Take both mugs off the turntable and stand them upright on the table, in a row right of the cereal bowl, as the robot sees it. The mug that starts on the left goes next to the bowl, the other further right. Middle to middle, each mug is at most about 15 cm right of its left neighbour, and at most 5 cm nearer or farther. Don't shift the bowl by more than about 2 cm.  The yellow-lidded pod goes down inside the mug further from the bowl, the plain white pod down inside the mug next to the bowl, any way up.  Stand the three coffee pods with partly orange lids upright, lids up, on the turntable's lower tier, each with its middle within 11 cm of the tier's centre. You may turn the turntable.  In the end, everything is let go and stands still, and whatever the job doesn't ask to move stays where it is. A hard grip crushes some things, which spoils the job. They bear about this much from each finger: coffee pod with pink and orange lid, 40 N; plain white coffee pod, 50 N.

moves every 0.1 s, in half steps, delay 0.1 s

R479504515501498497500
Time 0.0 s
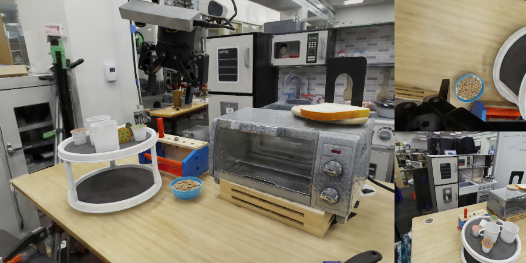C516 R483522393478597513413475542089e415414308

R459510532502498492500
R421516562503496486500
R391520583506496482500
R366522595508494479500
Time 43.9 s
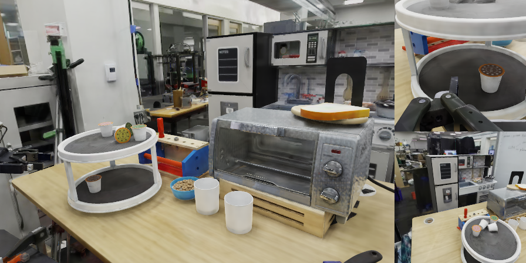C516 R380568447595519525525501403073e373463379

R540370438497440502500
R563374469498450504500
R584378500496460505500
R603418561496488505500
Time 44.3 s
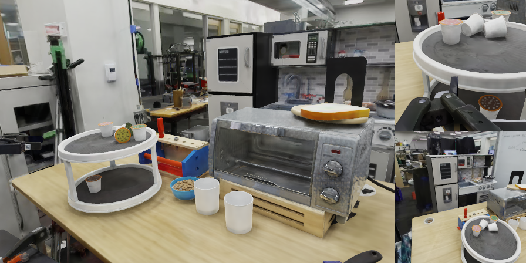C516 R384552442588518544545501411073e379443370

R613458609494510506500
R607492641493526504500
R592516659494532501500
R566528647493528500500
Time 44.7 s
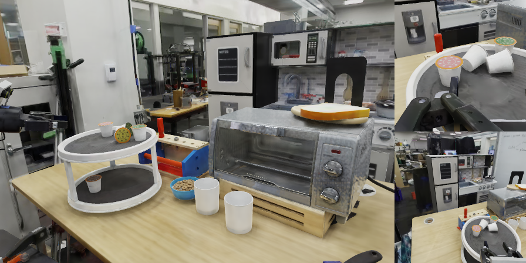C516 R405541456591520537537503407073e389437368

R544540630493524500500
R516540588493514500500
R498534555493508500500
R486524532493504500500
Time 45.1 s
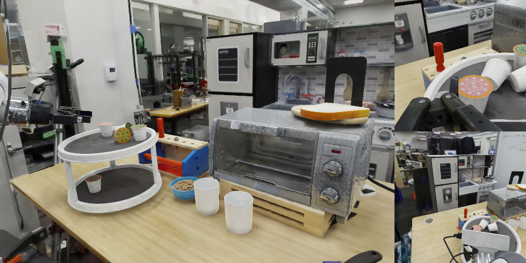C516 R412543469594520529529503404073e390444376

R484514519493502500500
R486506516495502499500
R488504514493500497500
R488506512
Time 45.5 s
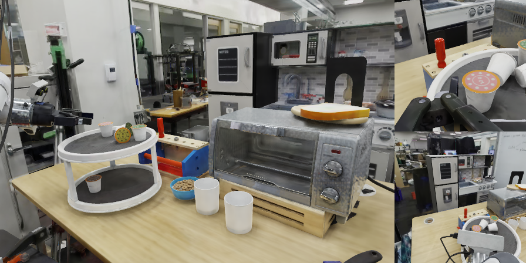C516 R412545471594522527527502404073e389446378

R492506507
R498504504
hold
hold
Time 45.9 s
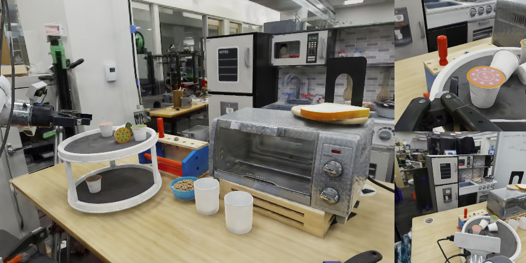C516 R410546472594521527528500404073e388448379

R503496501
hold
hold
hold
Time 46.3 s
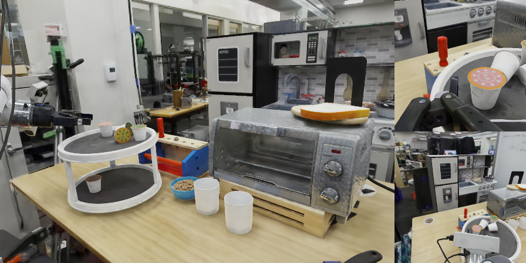C516 R411545473594520527527500404073e388448379

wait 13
R501502497
hold
hold
R515516502501500502506
R530530507501500502506
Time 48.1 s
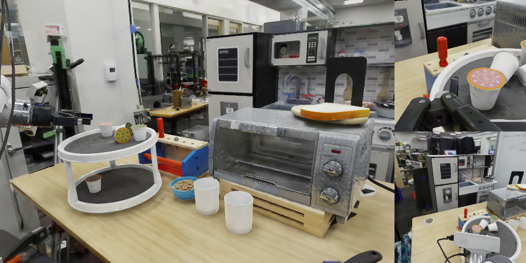C516 R411546472594520527527499404073e388448379

R545538512501500502505
R554544519
R554540523
R553536529
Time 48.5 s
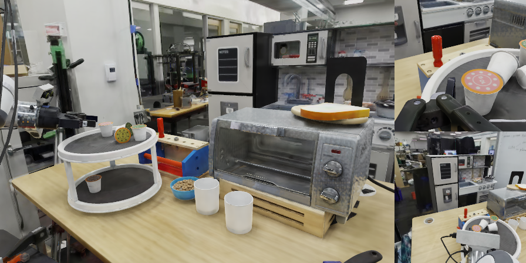C516 R416548472595521525526498403079e389448379

R537528527505496501500
R521524523505496501500
R507520519505496501500
R501520518505496501500
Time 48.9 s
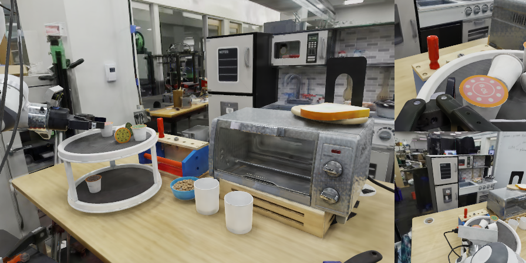C516 R422550473595521524525497403079e391449380

R500518519505496501500
R500518519505496501500
R500516516505496501500
R503514512
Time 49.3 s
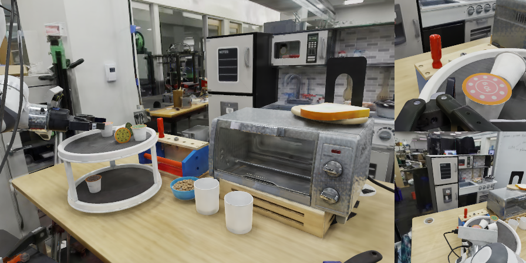C516 R422551474594521526527499404079e391449381

R501508509
R500502507
R498498504
R497498502
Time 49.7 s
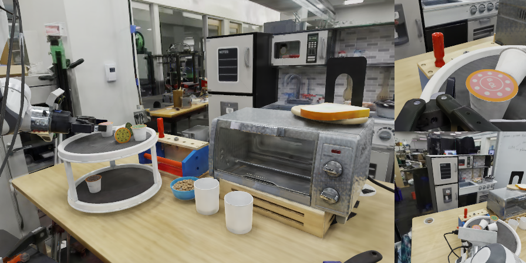C516 R422552475594521527528500404079e392450381

hold
hold
hold
hold
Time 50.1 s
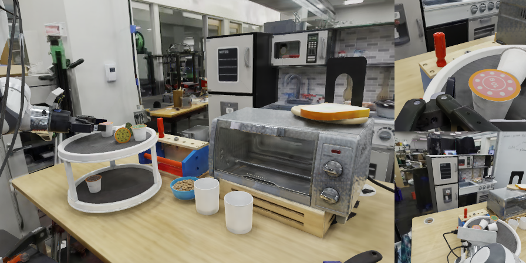C516 R422552476594521527528501404079e392450381

R502500499499500498460
R502498499499500498460
R502498499499500498460
R502498499499500498465
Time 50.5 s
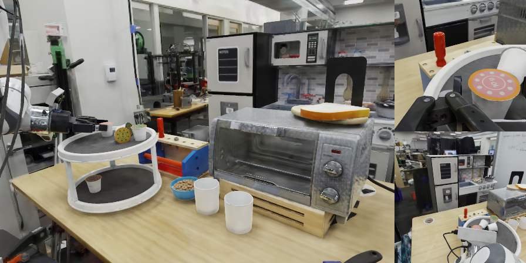C516 R422552475594521527528501404062e392451381

R502498499499500498474
R502498499499500498482
R502498499499500498482
R502498499499500498482
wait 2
R498470497
R494442494
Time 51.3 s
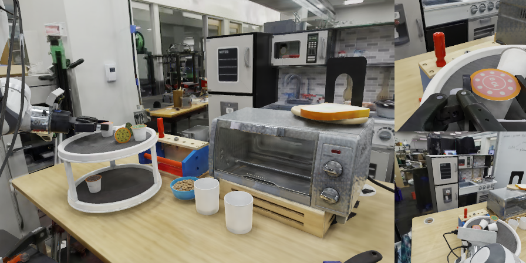C516 R422552475594521527528500404049e392450381

R475404485500496500490
R454374474498490501490
R409390447499478503490
R375420421498466504490
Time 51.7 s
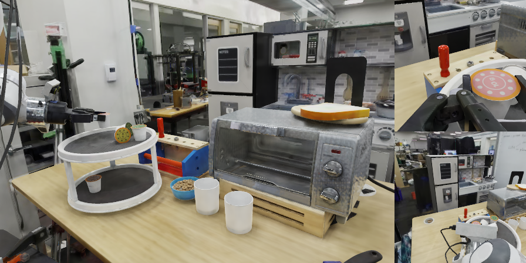C516 R418542476594520529530500404049e392446378

R351464401497456502490
R340494394498450501490
R344524401501452502490
R348542412502458503490
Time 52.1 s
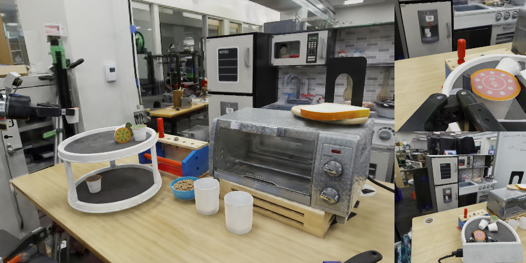C516 R392538464584521549551498414049e387437368

R391578452503486505490
R428608490503514505490
R469630526503538505490
R490646548503552505490
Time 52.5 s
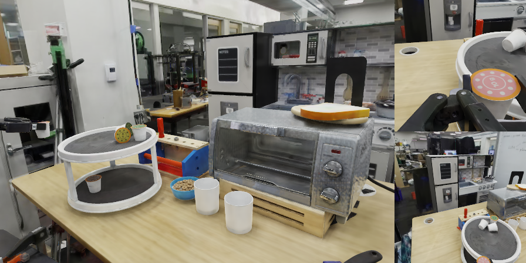C516 R377547457581522555557498418049e381441367

R497646556502556503490
R494638553504556502490
R496624544503554501490
R499610540503552501490
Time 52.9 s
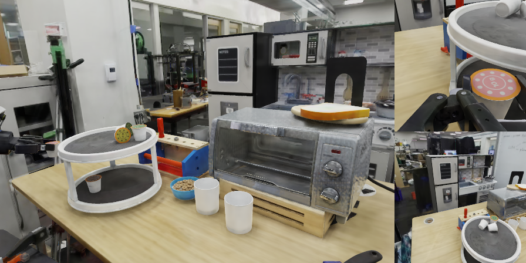C516 R379566464591524534535499406049e374463380

R518590534502552499490
R535578530500552500490
R569554521499554498490
R595538515502554499490
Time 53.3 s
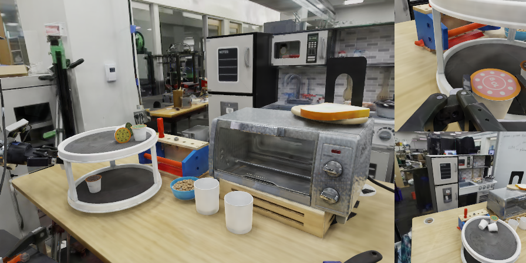C516 R387579469597521508508499400049e373489387

R613526509500546500490
R616520507501538502490
R610518503500526504490
R599514501500516504490
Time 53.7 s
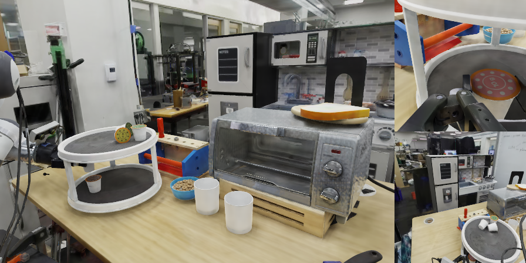C516 R405583471598519489489500401049e378500390

R570522500500508504490
R549532500
R521538499
R502540499
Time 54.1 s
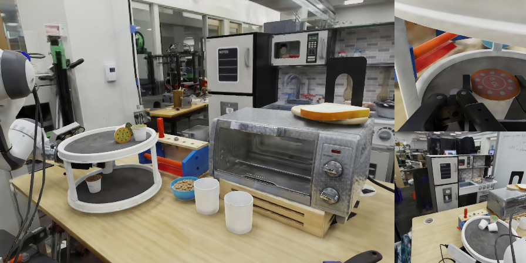C516 R418586471597519483483499401049e384502393

R490532499
R488520503505498504490
R485510507507498503490
R486504508507500503490
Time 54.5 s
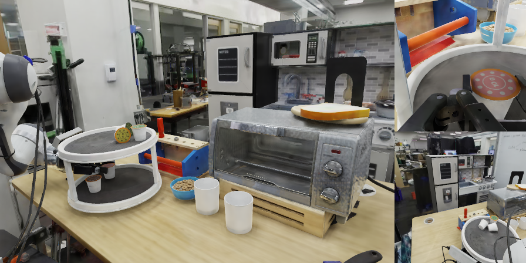C516 R420590470597519484484497401049e384504393

R486504508507500503490
R486504508507500503490
R487504506507500503490
R490504503
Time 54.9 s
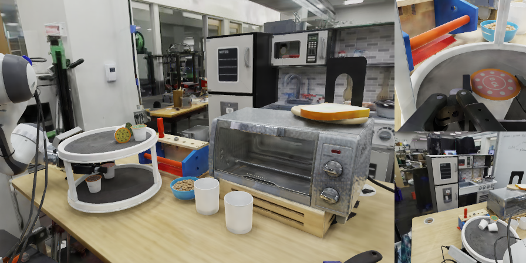C516 R419590471597520484484498401049e384504393

R496504500
hold
hold
hold
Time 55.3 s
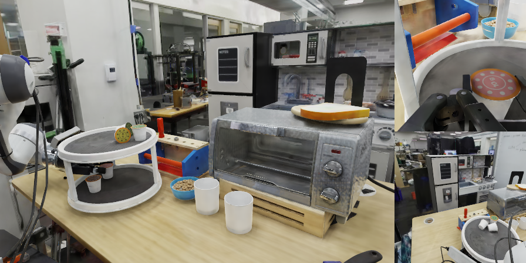C516 R418590471597521484484500401049e383504392

hold
R500498500498500501523
R500498500498500501523
R500498500498500501523
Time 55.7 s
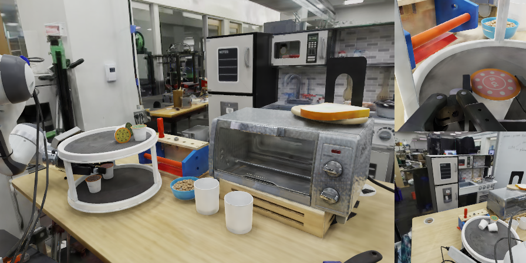C516 R418590471597521484484500401053e383504392

R500498500498500501515
R500498500498500501506
hold
hold
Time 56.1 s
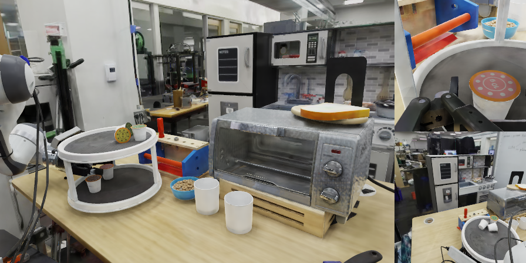C516 R418590471597521484484501401073e383504392

R472492503
R441486508
R390484499497488499500
R348486489498476497500
R327482474497466495500
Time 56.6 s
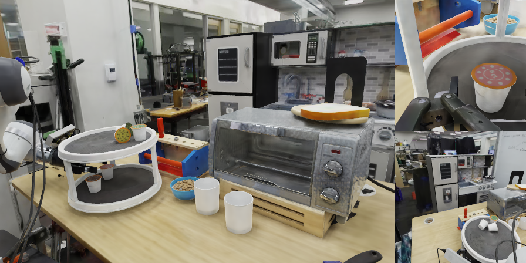C516 R410589473596524488487501401072e380505390

R327472465497458495500
R367448462498456497500
R408424465499454498500
R454398467498456504500
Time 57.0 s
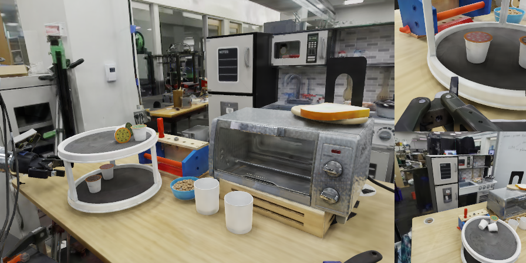C516 R382588469597524506507499400072e369499385

R485380464496456509500
R505364455496454512500
R517358436492450514500
R542358411488448514500
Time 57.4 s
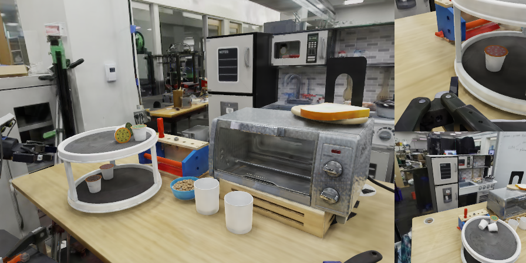C516 R371567473591531529529504404072e370471380

R567366387483448515500
R634404374481472514500
R690438370477494516500
R730476386477520516500
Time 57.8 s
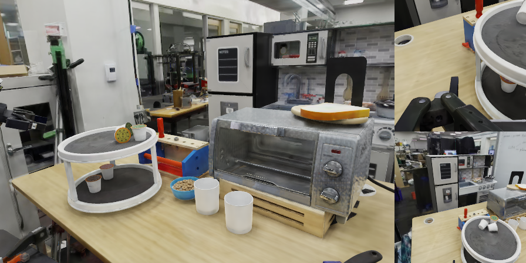C516 R379546467582541540541507409072e382443370

R730486424483538522500
R714480456488550526500
R700478475491554527500
R683478482492554526500
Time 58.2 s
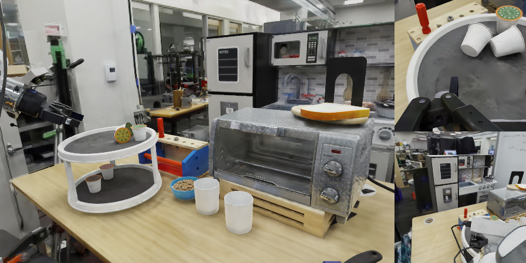C516 R411544460584551519520504402072e395432365

R673480488492552526500
R641482494492544521500
R614486499494536518500
R564492501496520512500
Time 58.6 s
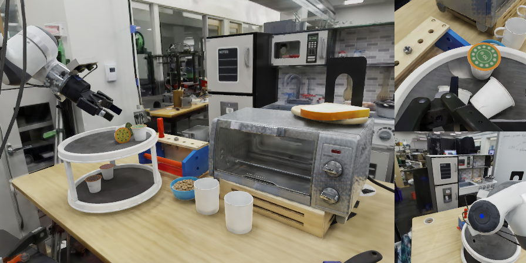C516 R439541458579562494490502401072e405430365

R524500502496508505500
R498506501
R491508501
R493508500
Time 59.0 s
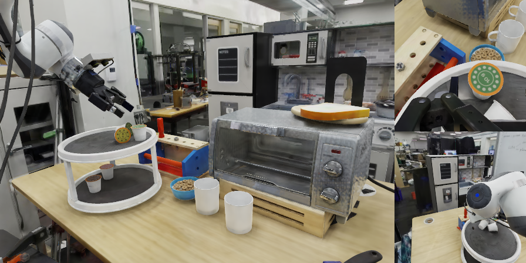C516 R445540458576564488483502401072e408430366

R494506501
R496504500
hold
hold
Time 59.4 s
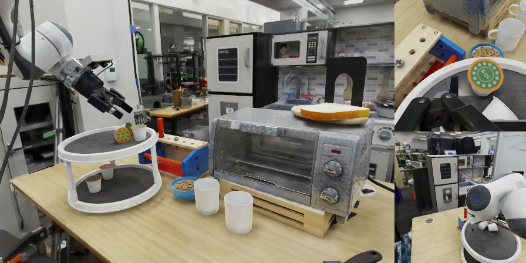C516 R444541458576564488484501401072e408431366

hold
R501496497
R501496497
R501496497
hold
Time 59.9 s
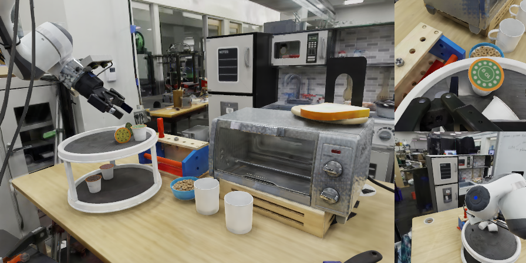C516 R444541458576564488484500401072e407431367

hold
hold
hold
R512520497501500502506
R525540494501500502506
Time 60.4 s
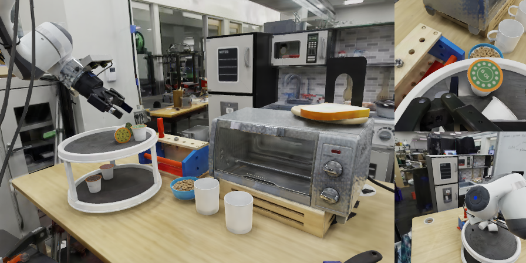C516 R444541458576564488484500401073e407431367

R537556492501500502505
R547568493
R551566492
R553556496
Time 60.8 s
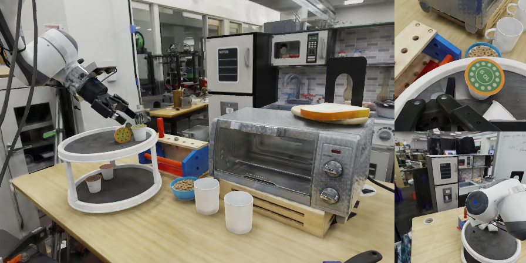C516 R448547456575564485483498401079e408433369

R539538499507498500500
R524522502507498500500
R511512503509496499500
R508506505509496499500
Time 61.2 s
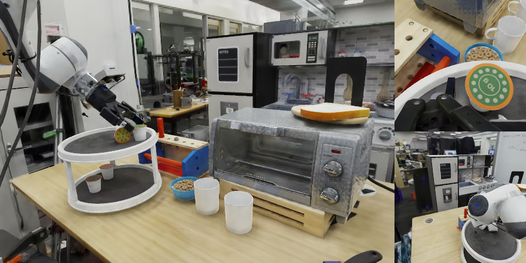C516 R453552455575564484482496402079e410435371

R507506503509496499500
R507506503509496499500
R507506500506498499500
R507502496
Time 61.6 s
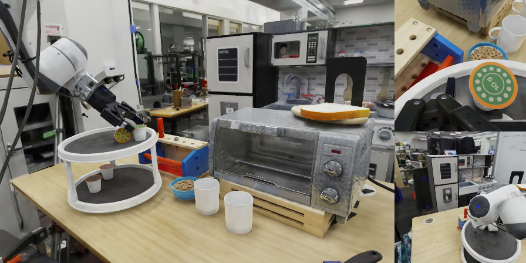C516 R453553456576564487484499401079e410435371

R505498497
R502496499
R499494498
R499494498
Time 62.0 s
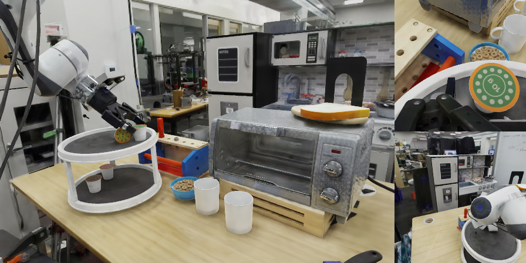C516 R454553456576564488484500401079e410435371

R499496498
hold
hold
hold
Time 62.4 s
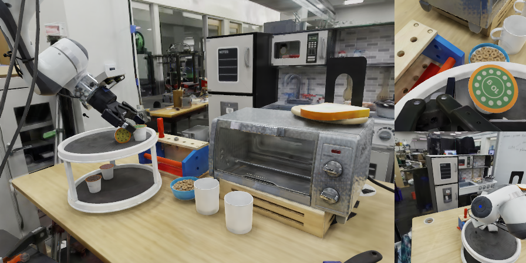C516 R454553456576564488484500401079e410434371

R500500500500500500460
R500500500500500500460
R498500501500500500460
R498500501500500500465
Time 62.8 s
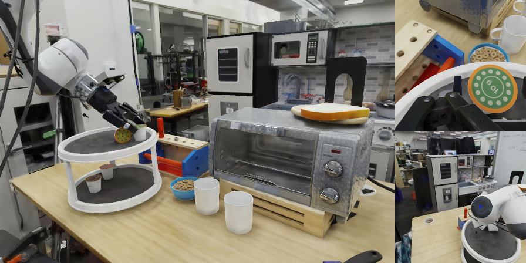C516 R454553456576564488484500401062e410434371

R498500501500500500474
R498500501500500500483
R500500500500500500483
R501472497500500500483
R502444496
R489404490499494498490
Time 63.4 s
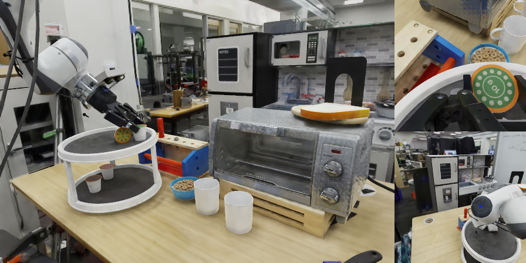C516 R454552456576564488484501401048e410433370

R477374481498490497490
R428378466498478492490
R387396456497466488490
R348438447497454483490
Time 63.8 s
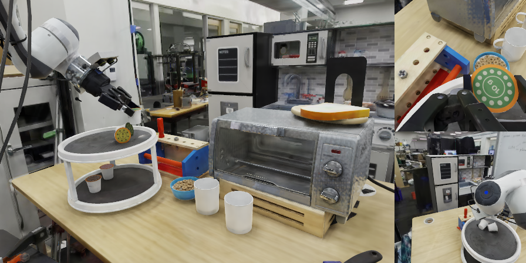C516 R449537457577564495490504401048e409427362

R330470444498450478490
R327492443500448477490
R331502448502450476490
R335502453504450476490
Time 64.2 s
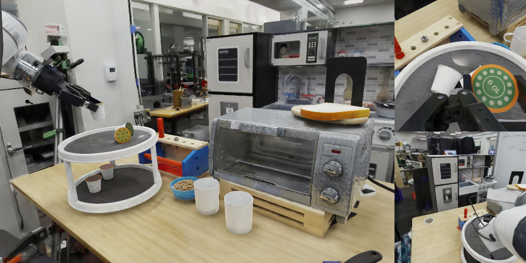C516 R421533451580557516518503402048e403422351

R337500459507450477490
R336500461507450477490
R334500465507452477490
R357536496504474484490
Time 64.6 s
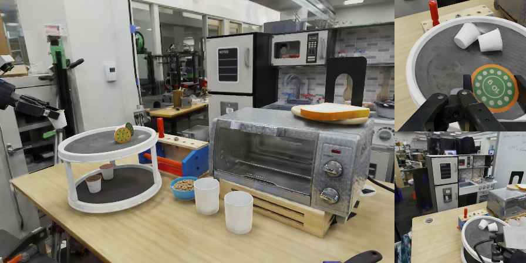C516 R390535443576548543548502413048e396422348

R381574528501494490490
R430620570497522499490
R466656605494544506490
R489674617492558510490
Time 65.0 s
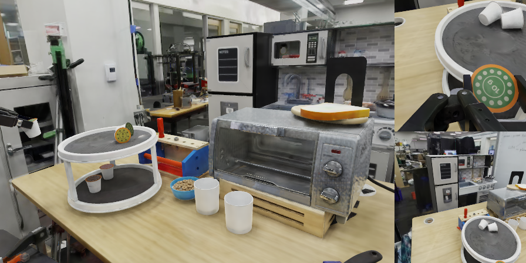C516 R376542445575547547552503414048e389427354

R499682618490566511490
R519678601490570511490
R536672583491574512490
R570646546492572510490
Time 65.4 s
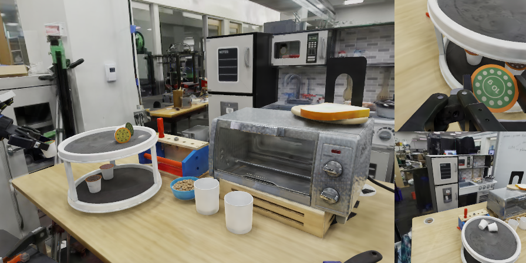C516 R379565460581554523526502403048e383447375

R595620517495568508490
R605596492496558505490
R605578476498548504490
R581564479497532502490
